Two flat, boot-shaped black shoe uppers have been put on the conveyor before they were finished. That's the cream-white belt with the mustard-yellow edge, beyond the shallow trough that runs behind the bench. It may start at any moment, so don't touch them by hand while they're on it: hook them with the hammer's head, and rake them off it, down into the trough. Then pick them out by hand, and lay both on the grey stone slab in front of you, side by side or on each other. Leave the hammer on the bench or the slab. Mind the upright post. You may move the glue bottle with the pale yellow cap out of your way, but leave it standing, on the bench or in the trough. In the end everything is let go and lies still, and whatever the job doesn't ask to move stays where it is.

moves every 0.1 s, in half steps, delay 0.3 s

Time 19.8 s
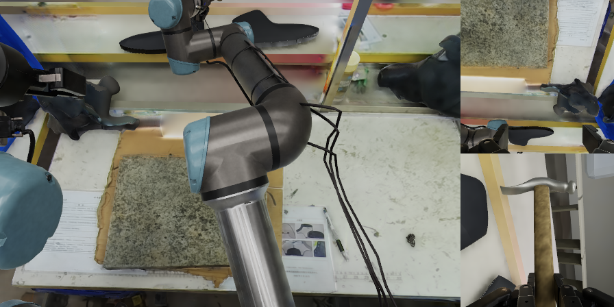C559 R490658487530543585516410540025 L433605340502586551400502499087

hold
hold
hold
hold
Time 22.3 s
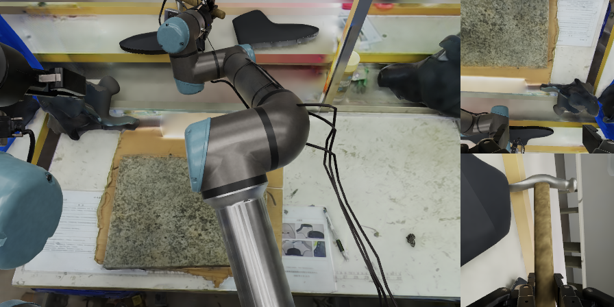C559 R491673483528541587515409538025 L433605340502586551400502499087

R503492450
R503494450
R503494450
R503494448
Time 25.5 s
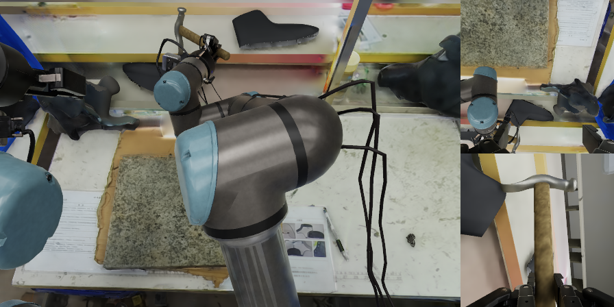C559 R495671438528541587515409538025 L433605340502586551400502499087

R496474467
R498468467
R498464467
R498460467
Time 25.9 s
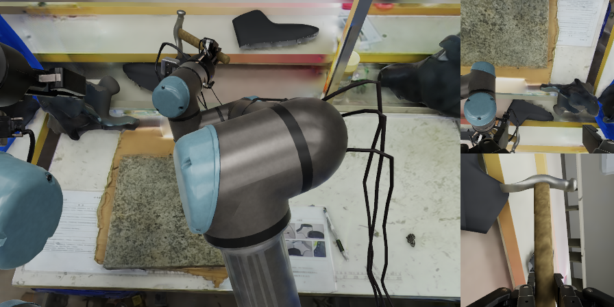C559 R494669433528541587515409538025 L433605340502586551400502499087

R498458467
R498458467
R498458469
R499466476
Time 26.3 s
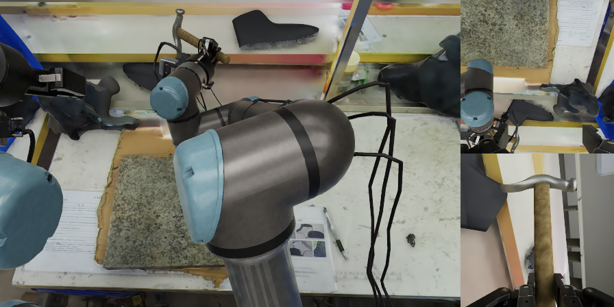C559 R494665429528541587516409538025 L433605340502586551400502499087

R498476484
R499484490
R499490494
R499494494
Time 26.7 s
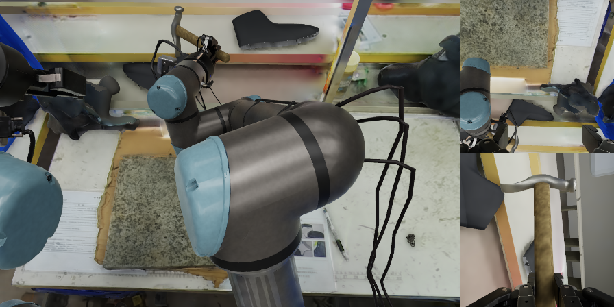C559 R494661426528541587516409538025 L433605340502586551400502499087

R499496496
R499496496
hold
hold
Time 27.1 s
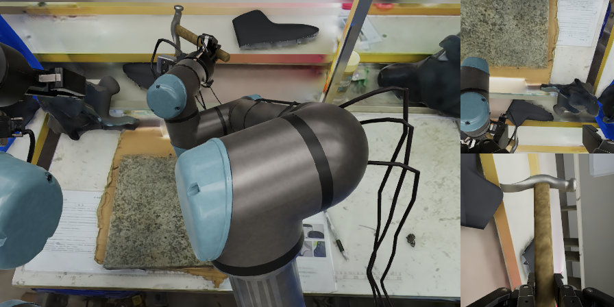C559 R494660426528541587516409538025 L433605340502586551400502499087

hold
hold
hold
R514502516500504500490
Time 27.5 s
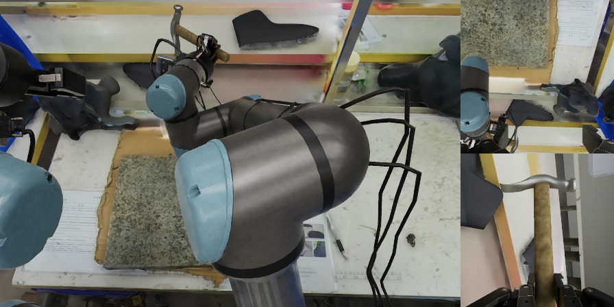C559 R494659425528541587516409538025 L433605340502586551400502499087

R553504553500516500490
R613504604502534498490
R684508653502554498490
R662508632502548498490
R708508649502560498490
R741506649503566496490
R700506619503554496490
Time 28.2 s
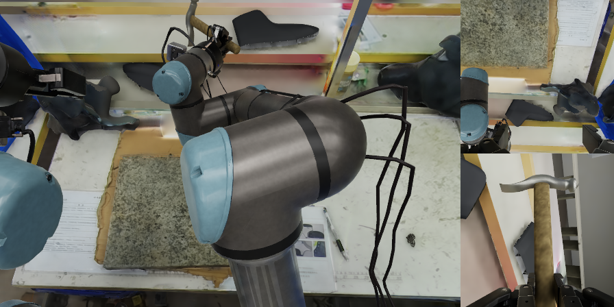C559 R505659435538540583520408535025 L433605340502586551400502499087

R721504614503556496490
R711504594504552497490
R682504574504544497490
R635504550503532496490
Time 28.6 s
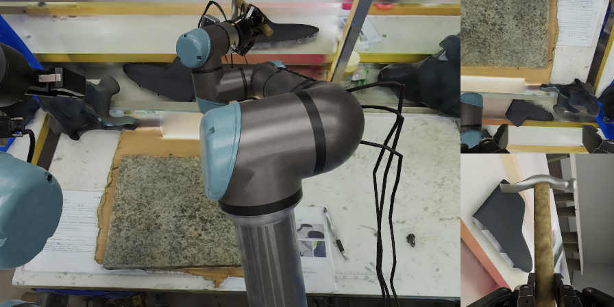C559 R530659452558539572526408528025 L433605340502586551400502499087

R585504529502520498490
R546506516500512498490
R523506509500506500490
R513506506
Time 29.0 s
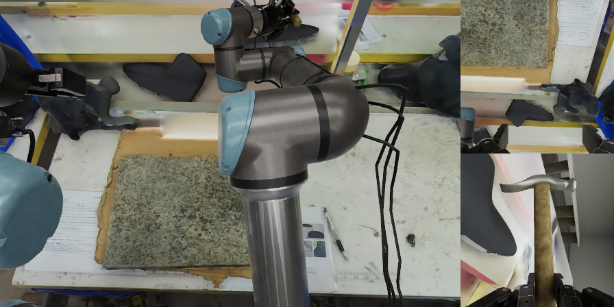C559 R551659462570536561530407521025 L433605340502586551400502499087

R508506503
R506504501
R502504500
hold
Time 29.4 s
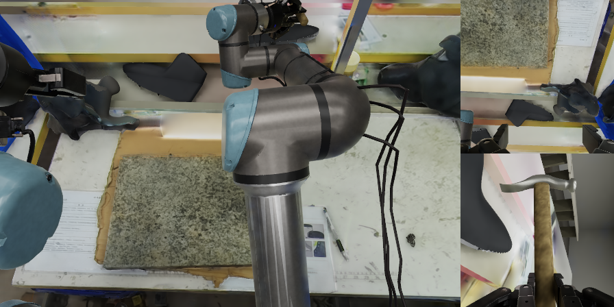C559 R555660463573536558530407520025 L433605340502586551400502499087

hold
hold
hold
hold
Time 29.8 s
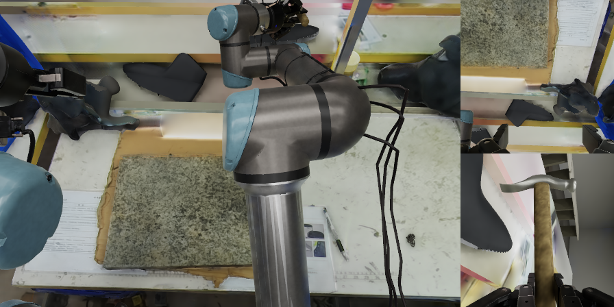C559 R556660463573536558530407520025 L433605340502586551400502499087

R500510502
R499520504
R501532506
R501540506
R501544506
R501546504
R502546500
R503544496
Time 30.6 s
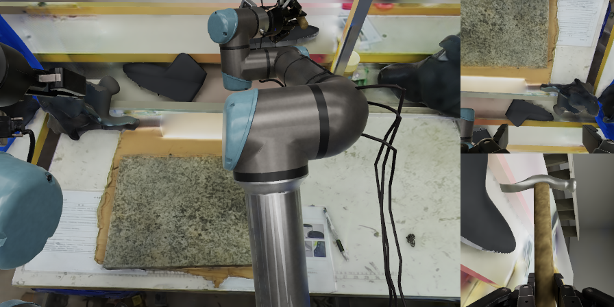C559 R556664464573536558530407520025 L433605340502586551400502499087

R500534484
R498526471
R493516463
R487508458
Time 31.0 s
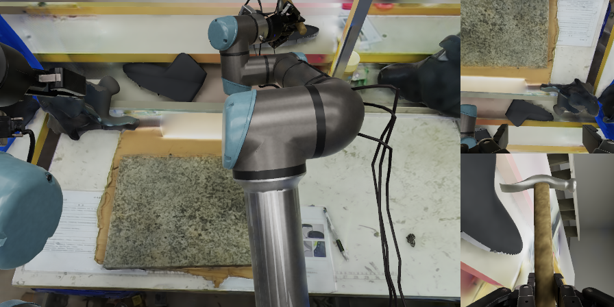C559 R556669464573536558530407520025 L433605340502586551400502499087

R481496457
R479494457
R479494457
R479494457
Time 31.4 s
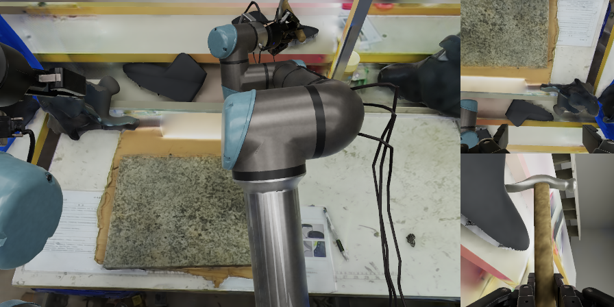C559 R555672460573537558530407521025 L433605340502586551400502499087

R479494457
R478494455
R479488461
R482484467
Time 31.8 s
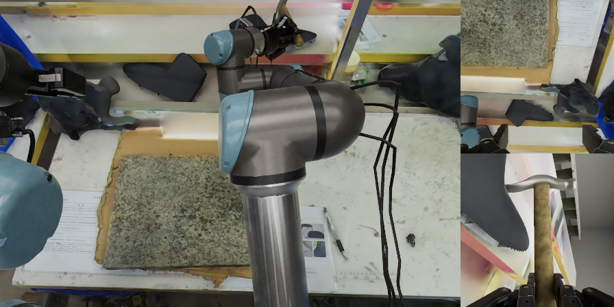C559 R553672455573537558530407521025 L433605340502586551400502499087

R488474482
R492464497
R495458507
R498454514
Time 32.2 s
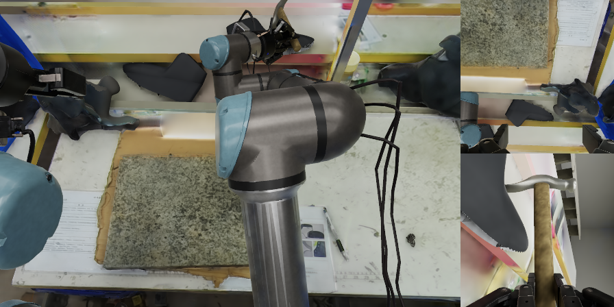C559 R551671450573536558530407520025 L433605340502586551400502499087

R493454521500498500490
R489456525
R480464526
R472472527500496500490
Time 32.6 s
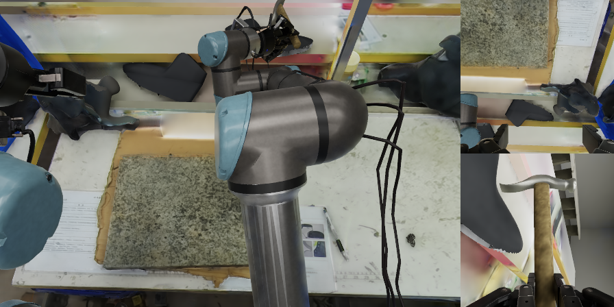C559 R550667451573537558530407521025 L433605340502586551400502499087

R466480528500494500490
R462490527500494500490
R460496529498492500490
R460498529498492500490
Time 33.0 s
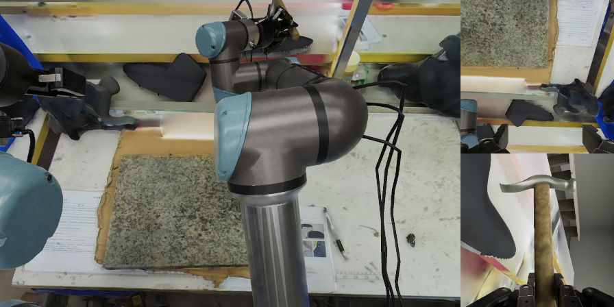C559 R548663453572537559530407521025 L433605340502586551400502499087

R458498529500492500490
R460500527500492500490
R467500522
R469500520
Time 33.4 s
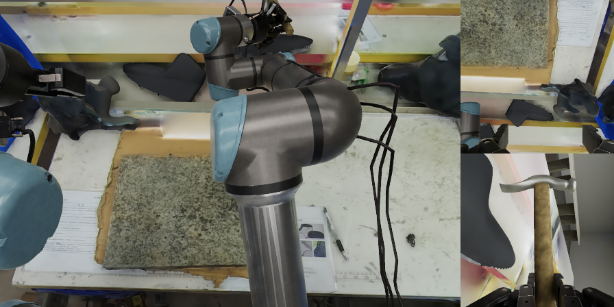C559 R544663457571537561530407522025 L433605340502586551400502499087

R471500518
R474500517500496500490
R474500517
R476498517500496500490
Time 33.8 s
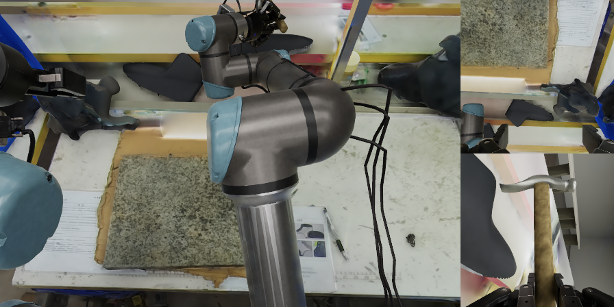C559 R540663460569537563529407522025 L433605340502586551400502499087

R476500517
R478500515498496500490
R480500514
R480500512500496500490
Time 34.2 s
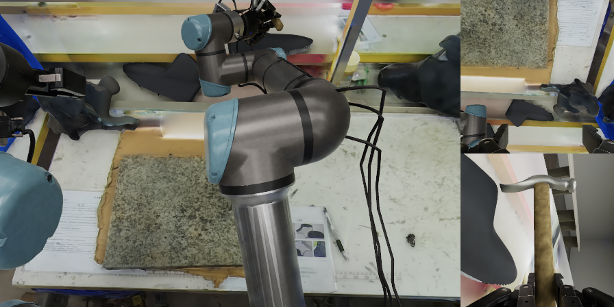C559 R537662462568537564529407523025 L433605340502586551400502499087

R483500510
R485500510
R485498508500496500490
R487498508
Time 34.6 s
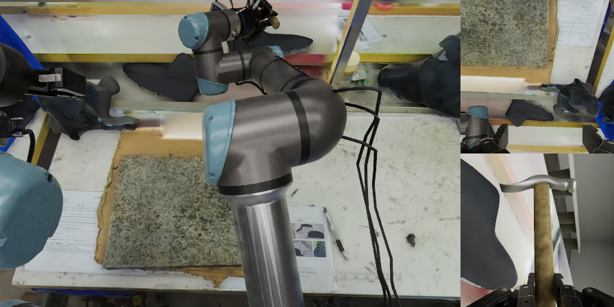C559 R534662463567537564528407524025 L433605340502586551400502499087

R489498507
R489500507
R489500507
R489500507
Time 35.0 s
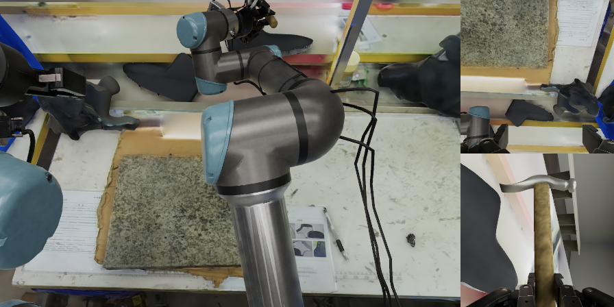C559 R533662464566537565528407524025 L433605340502586551400502499087

R491500507
R491500505
R491500505
R491500505500498498490
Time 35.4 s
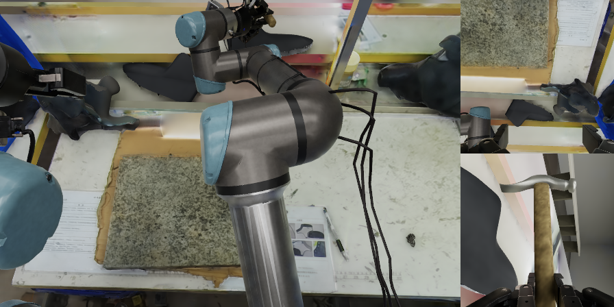C559 R532662465566537565528407524025 L433605340502586551400502499087

R491500505
R491500505
R491498505
R491498505
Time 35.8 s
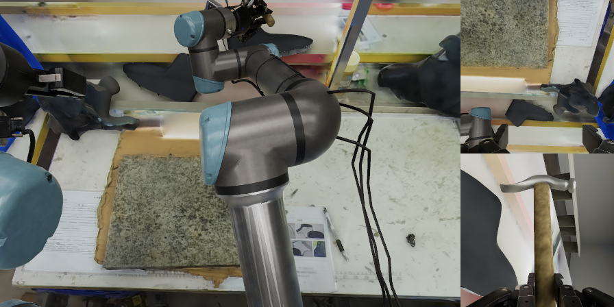C559 R531662466566537566528407524025 L433605340502586551400502499087

R494498503
R496500503
hold
hold
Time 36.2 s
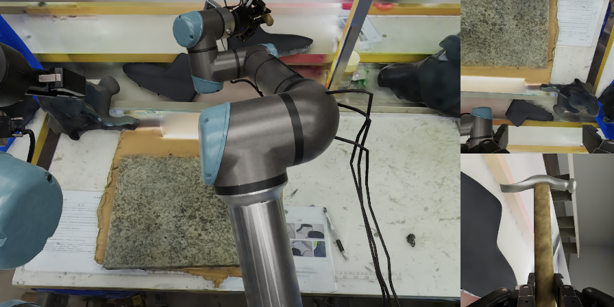C559 R530662466566536566527407524025 L433605340502586551400502499087

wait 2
R496510501
R494522503500498500490
R494532503
R494540501
R498544500
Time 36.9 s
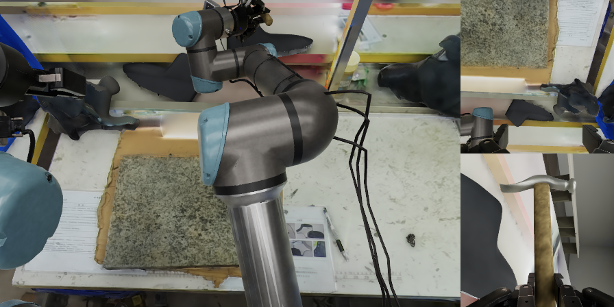C559 R530663467566536566527407524025 L433605340502586551400502499087

R501546496
R508538485
R513528476
R518518468
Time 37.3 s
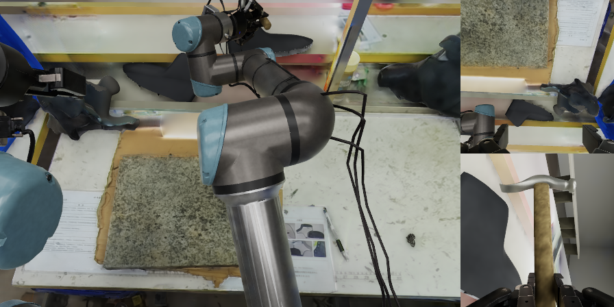C559 R529667467565536567527407524025 L433605340502586551400502499087

R523508463
R525496461
R528496459
R528494459
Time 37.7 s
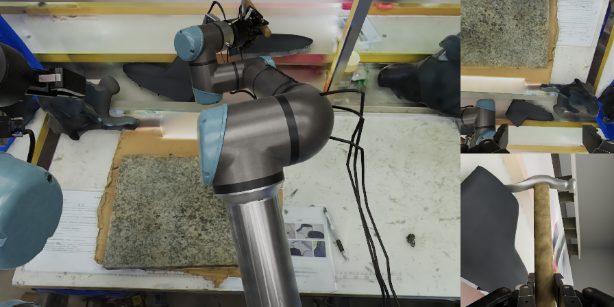C559 R530672464565536567527407525025 L433605340502586551400502499087

R528494457
R528494457
R528494457
R528494457
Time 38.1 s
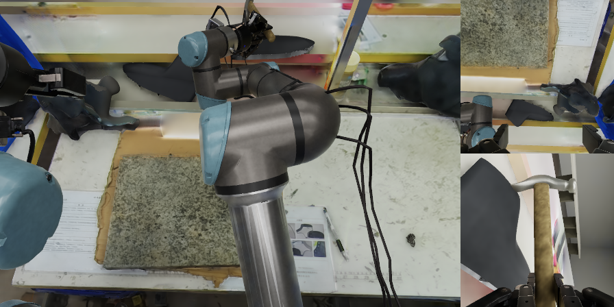C559 R533672459565536567527407525025 L433605340502586551400502499087

R528494457
R530494458
R530492458
R530492458
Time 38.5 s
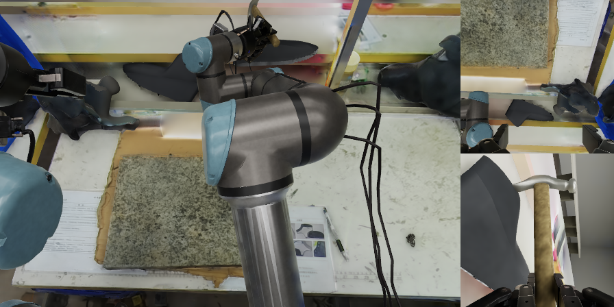C559 R535672455565536567527407525025 L433605340502586551400502499087

R528492457
R528494457
R528494457
R528494457
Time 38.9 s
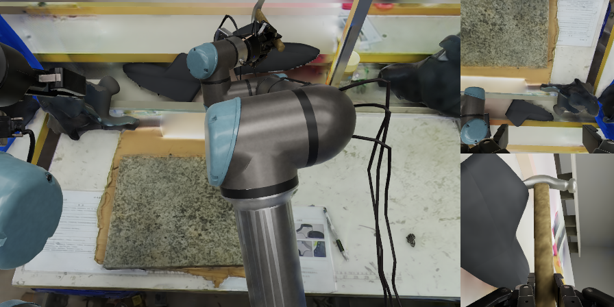C559 R539672450565536567527407525025 L433605340502586551400502499087

R528494457
R528494457
R528494457
R526492457
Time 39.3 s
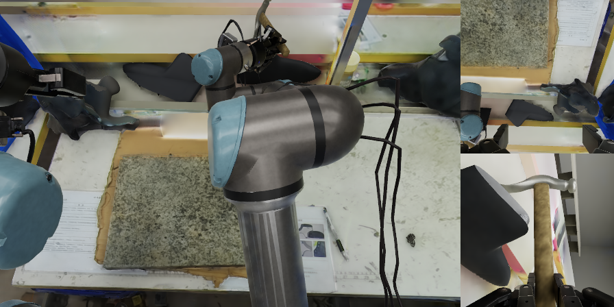C559 R541672445565536567527407525025 L433605340502586551400502499087

R526490455
R522488455
R520486454
R514484453
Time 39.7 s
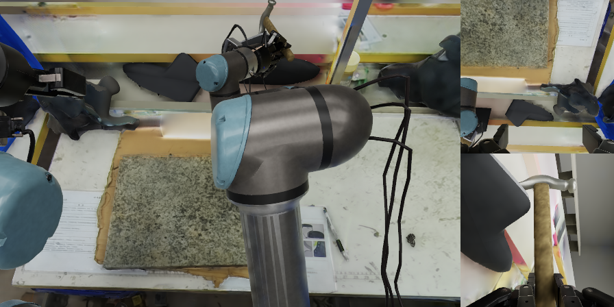C559 R545672439565536567527407525025 L433605340502586551400502499087

R512480455
R508478455
R506478454
R504478454
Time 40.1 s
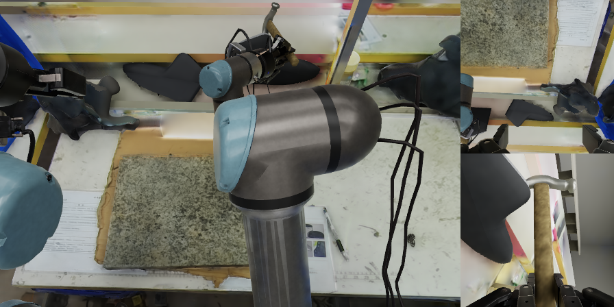C559 R546671434565536567527407525025 L433605340502586551400502499087

R502478452
R500480452
R500480452
R501484462
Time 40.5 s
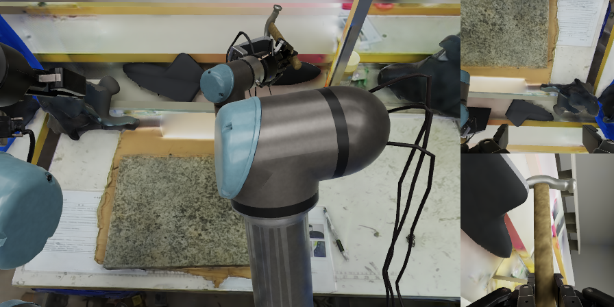C559 R547668429565536567527407525025 L433605340502586551400502499087

R500484466
R502484468
R502484470
R502484470
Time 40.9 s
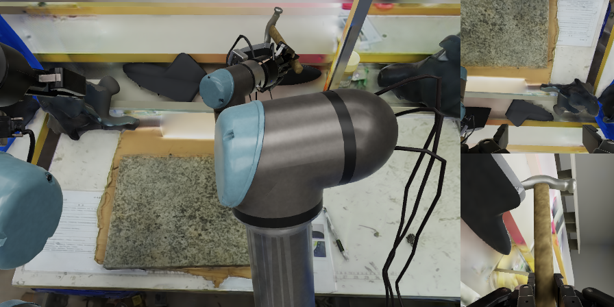C559 R547667424565536567527407525025 L433605340502586551400502499087

R502484472
R501484474
R501486476
R501486478
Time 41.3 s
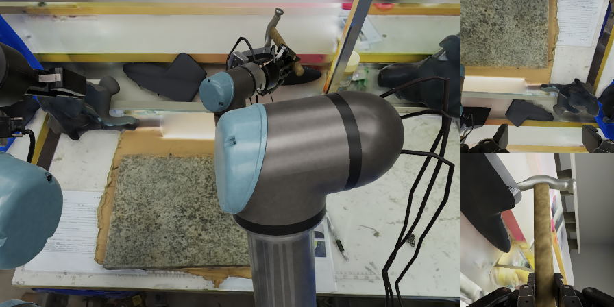C559 R547666421565536567527407525025 L433605340502586551400502499087

R501486480
R500486482
R500488482
R500488484
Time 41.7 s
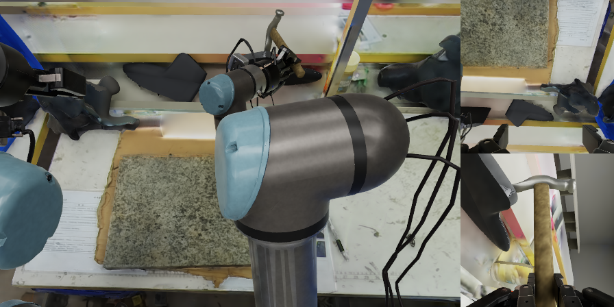C559 R547664418565536567527407525025 L433605340502586551400502499087

R500490484
R500490488
R502490488
R501492490
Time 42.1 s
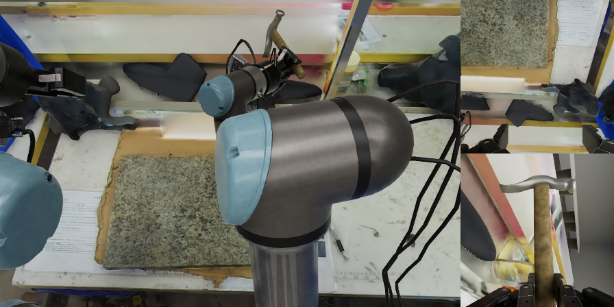C559 R547663416565536567527407525025 L433605340502586551400502499087

R501492490
R501492490
R501492490
R501492490
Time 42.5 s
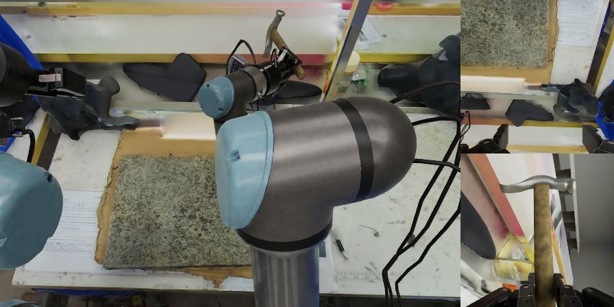C559 R547663415565536567527407525025 L433605340502586551400502499087

R501492490
R501492490
R499492490
R499492490
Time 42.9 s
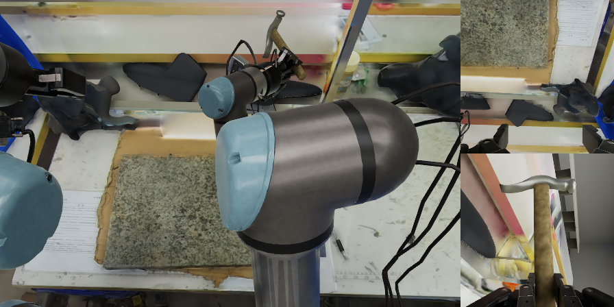C559 R547662414565536567527407525025 L433605340502586551400502499087

R499492490
R501494492
R501494494
R501496494
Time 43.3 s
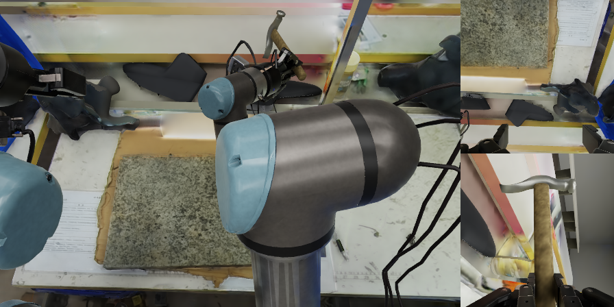C559 R547662413565536567527407525025 L433605340502586551400502499087

R501496496
R501496496
R500496498
hold
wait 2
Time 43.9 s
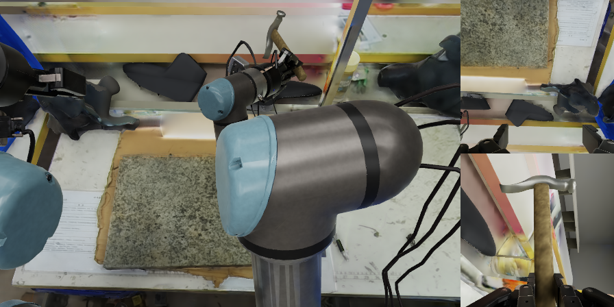C559 R547661412565536567527407525025 L433605340502586551400502499087

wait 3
R508502489500500502490
R523508461497502506490
R547516415497504510490
R573526362494508515490
R589540312491510519490
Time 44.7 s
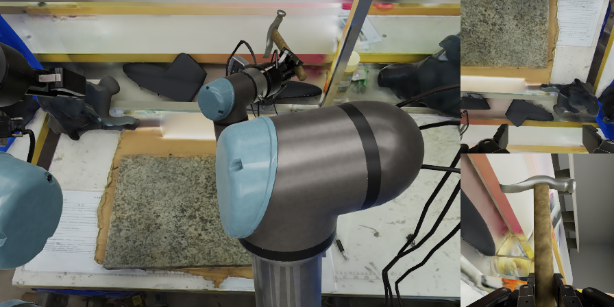C559 R547661411565537567527407524025 L433605340502586551400502499087

R597552271491512523490
R575544310491510519490
R571550298493512519490
R561554298493512519490
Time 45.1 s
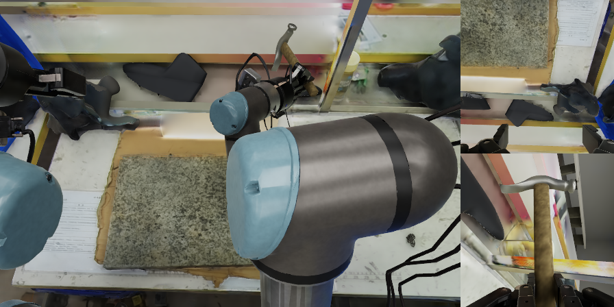C559 R556664394564542564534410526025 L433605340502586551400502499087

R554554303494512517490
R542546336494510515490
R527534385496506512490
R517520430497504508490
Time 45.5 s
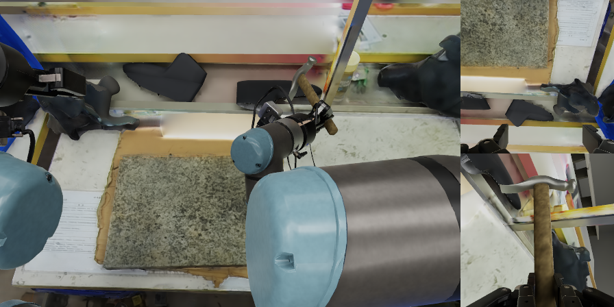C559 R564669373564549560541413527025 L433605340502586551400502499087

R509512463
R504506482
R503504492
R503502496
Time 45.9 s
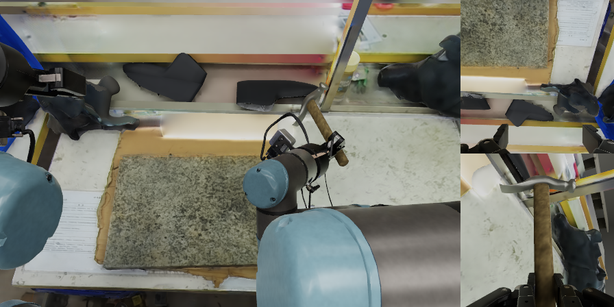C559 R568674357563553557547416527025 L433605340502586551400502499087

hold
hold
hold
hold
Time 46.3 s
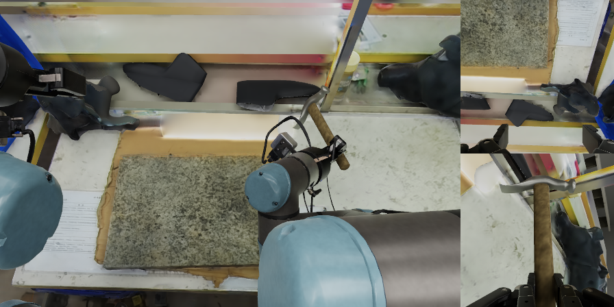C559 R568674355563554556547416527025 L433605340502586551400502499087

hold
R500512502500500502490
R502524500499500506490
R504534501501502508490
R506544499501502510490
R506548499500502512490
R508550499498502512490
R508550499498502514490
